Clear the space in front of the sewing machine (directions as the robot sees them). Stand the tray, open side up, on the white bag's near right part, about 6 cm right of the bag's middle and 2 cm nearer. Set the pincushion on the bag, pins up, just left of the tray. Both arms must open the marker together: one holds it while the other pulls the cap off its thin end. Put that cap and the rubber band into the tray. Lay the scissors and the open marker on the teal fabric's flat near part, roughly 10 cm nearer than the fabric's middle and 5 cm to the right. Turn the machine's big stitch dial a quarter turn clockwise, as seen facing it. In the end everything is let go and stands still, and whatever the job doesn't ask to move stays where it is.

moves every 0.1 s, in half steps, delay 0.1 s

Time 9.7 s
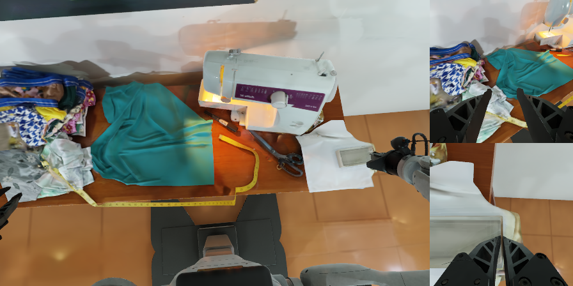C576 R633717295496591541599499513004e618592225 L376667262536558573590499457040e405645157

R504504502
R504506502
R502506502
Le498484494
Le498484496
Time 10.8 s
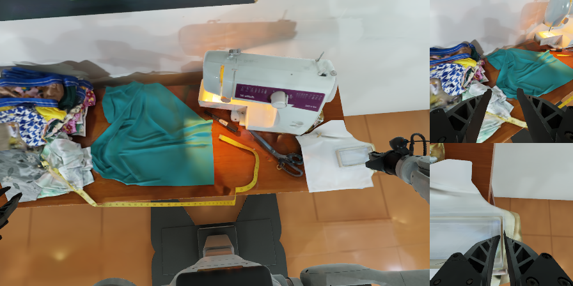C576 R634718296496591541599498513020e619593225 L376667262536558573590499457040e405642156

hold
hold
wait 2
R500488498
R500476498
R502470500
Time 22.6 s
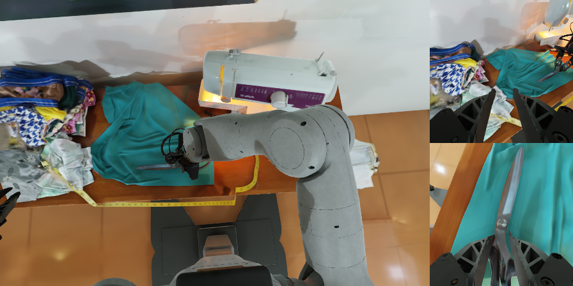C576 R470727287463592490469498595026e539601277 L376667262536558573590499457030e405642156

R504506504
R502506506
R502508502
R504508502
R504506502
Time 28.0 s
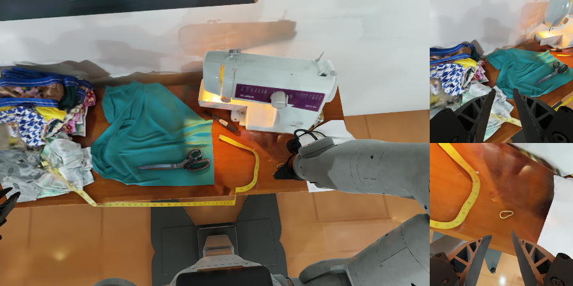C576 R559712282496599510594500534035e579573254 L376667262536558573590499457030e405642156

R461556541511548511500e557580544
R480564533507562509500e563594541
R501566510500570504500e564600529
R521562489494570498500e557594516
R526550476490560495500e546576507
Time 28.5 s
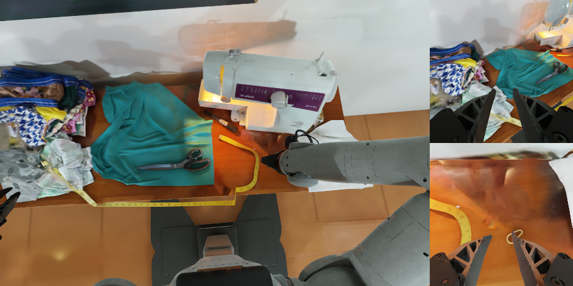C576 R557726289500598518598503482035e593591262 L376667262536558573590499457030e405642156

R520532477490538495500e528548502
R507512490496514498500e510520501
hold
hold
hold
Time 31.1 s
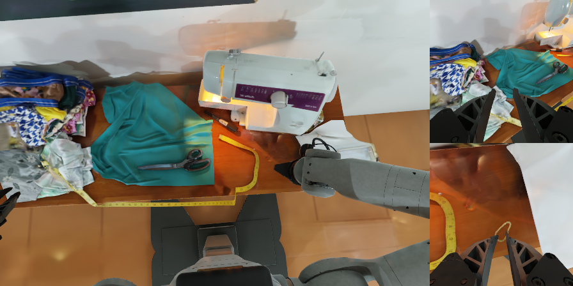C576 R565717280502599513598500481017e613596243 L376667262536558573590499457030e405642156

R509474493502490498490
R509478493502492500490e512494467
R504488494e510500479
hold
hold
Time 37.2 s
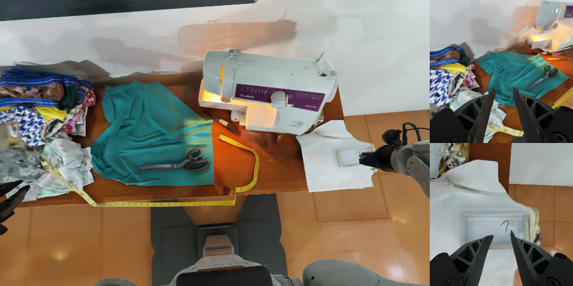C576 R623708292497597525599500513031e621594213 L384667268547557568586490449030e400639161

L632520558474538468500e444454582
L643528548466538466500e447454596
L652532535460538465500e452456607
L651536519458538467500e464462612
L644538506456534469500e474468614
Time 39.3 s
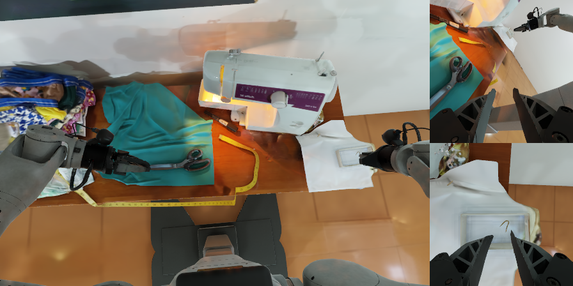C576 R623708292497597525599500513031e621594213 L457687280588545487532422446030e387622219

L548570526515534537500e535478597
L548576532519536543500e549474602
L548576535523540546500e561470605
L547572543529544546500e575468604
L544568551535546547500e587464600
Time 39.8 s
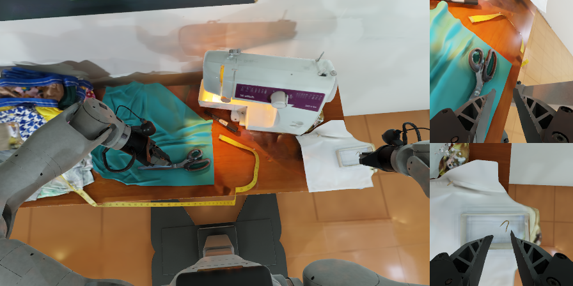C576 R623708292497597525599500513031e621594213 L468706288559577475537446424030e399616243

L546560557539548545500e598462591
L548550564541550543500e608462582
L553540568543550539500e617464571
L559530570545552537500e622464559
L565518569546552533500e625468545
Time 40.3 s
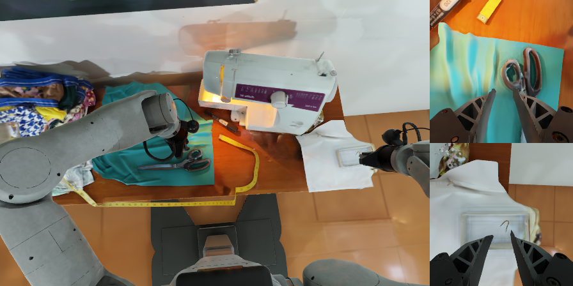C576 R623708292497597525599500513031e621594213 L479721305517598493512490401030e424607264

L572508565544552529500e622472533
L574502559540550525500e617476520
L579498550537546521500e610482510
L577494542535542517500e598486503
L570492531529538512500e583488496
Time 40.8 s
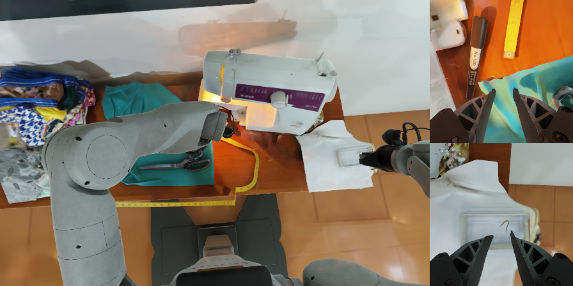C576 R623708292497597525599500513031e621594213 L496723319499597524473522406030e451602271

L559492522523532510500e567492495
L543494515518522507500e549496493
L527496508510514505500e530498496
L510496507504506502500e512498497
L502496506
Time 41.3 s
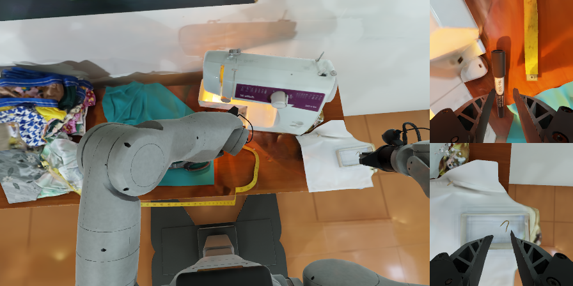C576 R623708292497597525599500513031e621594213 L509722323500591541450535421030e466600270

L498498504
hold
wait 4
L499518512e506518504
L494552530500498500500e511550513
L490566527e513562515
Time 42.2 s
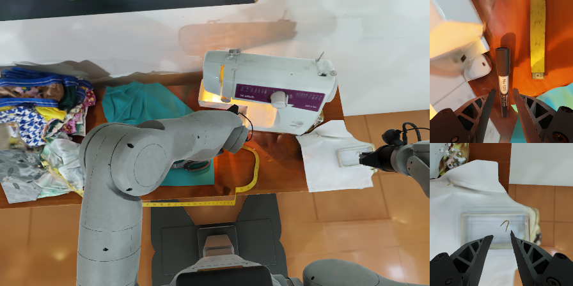C576 R623708292497597525599500513031e621594213 L509723327501591542449536422030e467602270

L493544508e507538509
L500516498
L502504498
L500504496
L500504496
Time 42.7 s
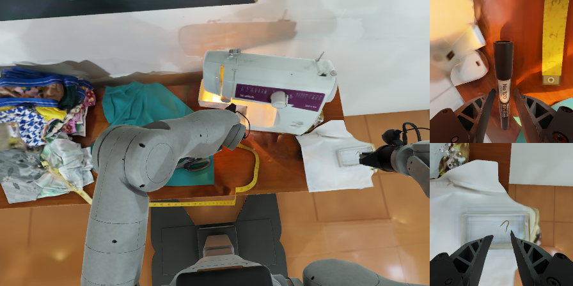C576 R623708292497597525599500513031e621594213 L508730330500591542450536421030e468608272

L500504496
L500504496
L500504496
L500504496
L500504496
L500504496
L500504496
L500504496
L500504496
L500504496500500500470
L500504496500500500470
L500500500500500500484
L500500500500500500484
L500500500500500500484
L498490494
L499478490
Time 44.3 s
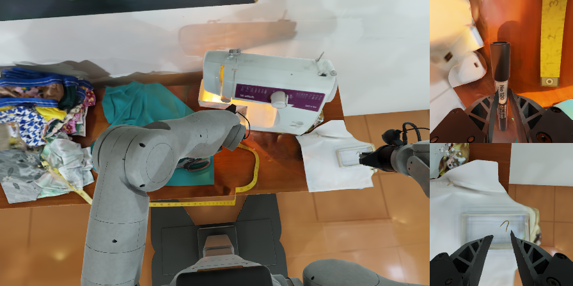C576 R623708292497597525599500513031e621594213 L508730329500591541450536421016e468608271

L499472492
L496470494
L497474488
L499476488
L501482492
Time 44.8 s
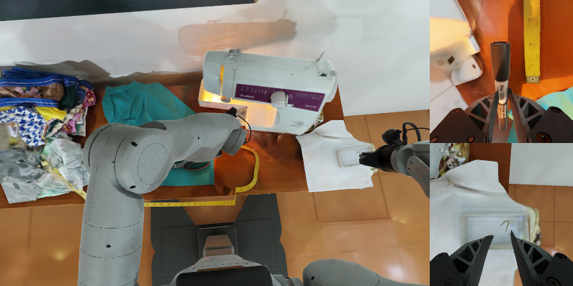C576 R623708292497597525599500513031e621594213 L508726324500591541449535421016e467604271

L500486498
L498488498
L498490500
L498490498
L500490498
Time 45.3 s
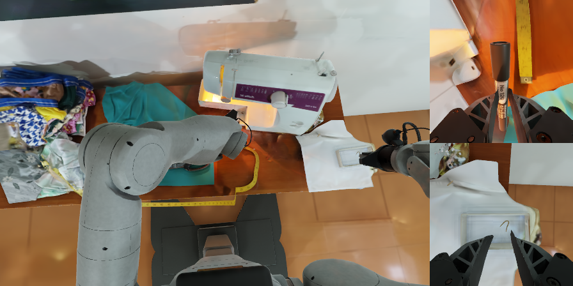C576 R623708292497597525599500513031e621594213 L508724322500591541449535421016e466601270

L500488498
L498488500
L498490500
L498490502
L500492504
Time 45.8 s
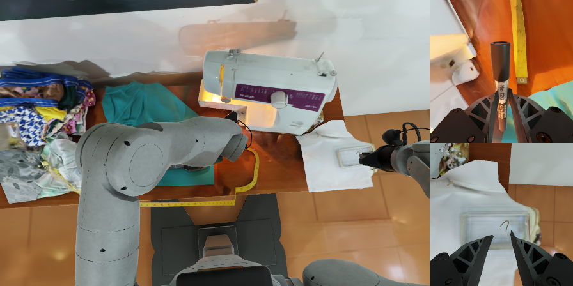C576 R623708292497597525599500513031e621594213 L509723320500591541449535421016e466600270

L500494506
L500494506
L500494506
L500494506
L498496504
L498498504
L500498502
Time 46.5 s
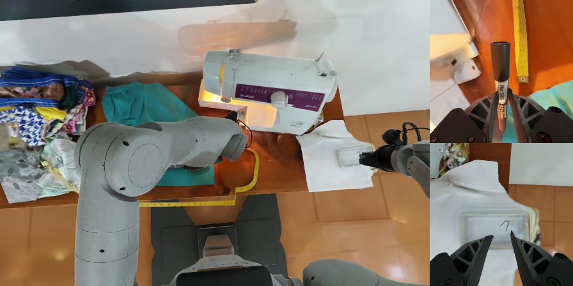C576 R623708292497597525599500513031e621594213 L508722320500591541450536421016e465599269

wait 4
L503498492500502502490e498498500
L510488475500512502490e490488497
L522474451500526502490e480476493
L531456432504538502490e471464488
L542440417508548501490e463458483
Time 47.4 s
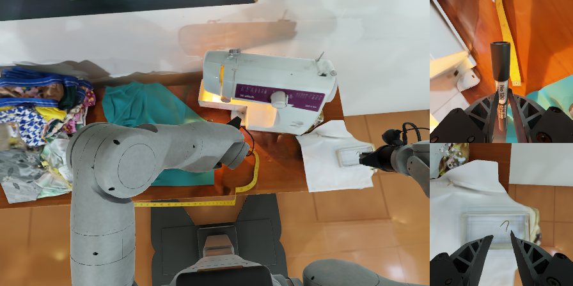C576 R623708292497597525599500513031e621594213 L512719313504591542439535429016e462596268

L551428405510554499490e457454479
L555416402514556497490e458454477
L555410400518558495490e458454473
L551410401521554491490e460458473
L540420413521546491490e466466473
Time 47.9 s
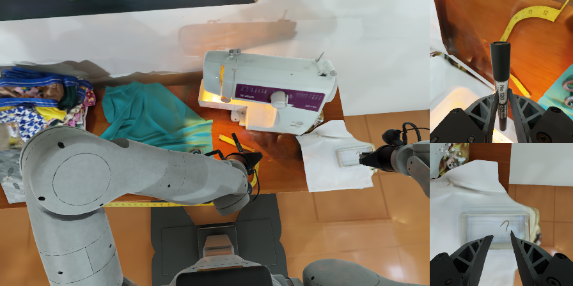C576 R623708292497597525599500513031e621594213 L525699289528585546414543472016e453586263

L529438430517536493490e473474480
L515462457510522495490e483484487
L505484482504508498490e492494493
L502496496
hold
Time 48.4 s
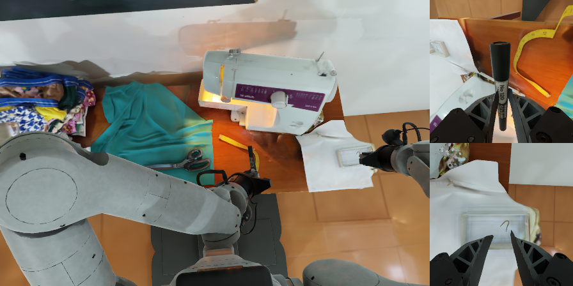C576 R623708292497597525599500513031e621594213 L530688277541579546413548496016e448581260

hold
hold
R476500502502500506500e502502496
R405498509506500527500e507514488
R318490515510500551500e513532481
R250464514513498567500e518546477
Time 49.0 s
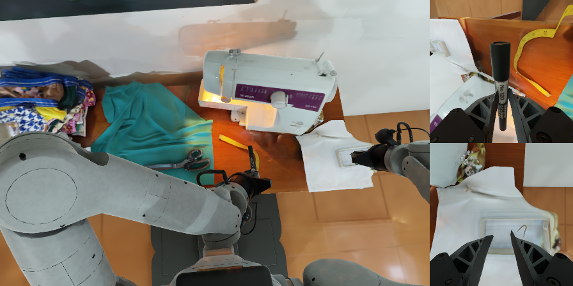C576 R609707294484595528598513512031e621597212 L530688277541578546413549496016e448581260

R219430504513492575500e518552479
R220400488511488575500e515554487
R253386472505486567500e512550495
R312396462502484552500e508540501
R388430470504488532500e506524502
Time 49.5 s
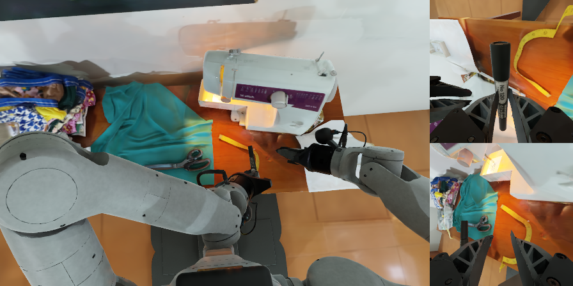C576 R544686291430565531571567521031e625608208 L530688277541578546413549496016e448581260

R457472487501496512500e502510500
R490494497
hold
hold
hold
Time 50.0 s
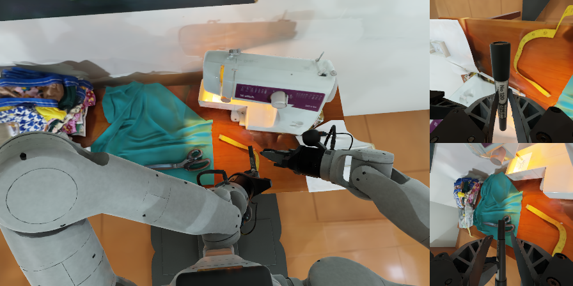C576 R534680289424558529564573523031e626612209 L530688277541578546413549496016e448581260

R479514507e505522518
R449538518502500500500e506560551
R440540520e504568556
R465522508e500536530
R492506503
R502502504
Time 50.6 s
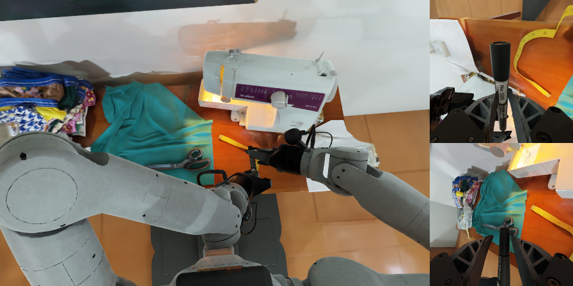C576 R525686291423557529564573524031e626621217 L530688277541578546413549496016e448581260

hold
R502500504
hold
hold
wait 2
R500500500500500500469
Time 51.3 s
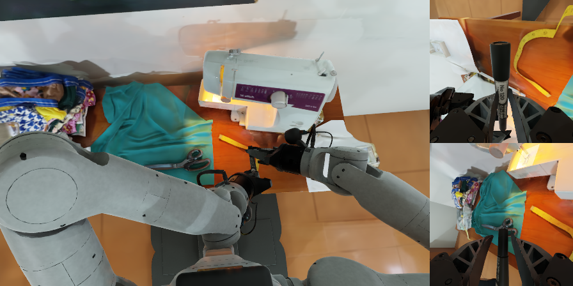C576 R525686292424557529564573524031e626621217 L530688277541578546413549496016e448581260

R500500500500500500469
R500500500500500500482
R498498498500500502488
R500498498500500502488
R500498498500500500488
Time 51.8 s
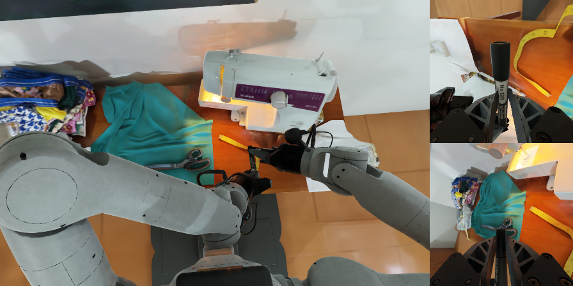C576 R526686292424557530564573524013e626621217 L530688277541578546413549496016e448581260

R497498508
R497498514
R497494520
R498494522 L502498496
R500492524 L504498494
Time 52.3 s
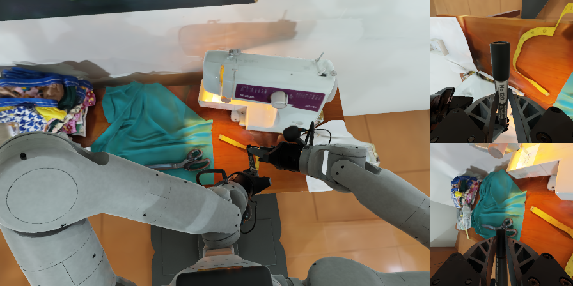C576 R525686293424558528564573524013e626623218 L530688278540578547412548495016e448581260

R500490526 L507498492
R502490528 L507498490
R502490526 L507500488
R499496514
R499498510
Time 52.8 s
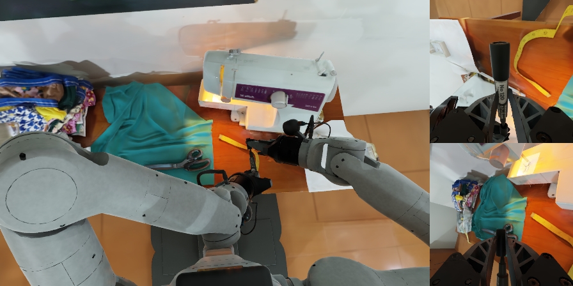C576 R524685297423557529564573524013e626626221 L530688277541578546413549496016e448581260

R501498508
R501492514
R500484522
R499484520
R501492510
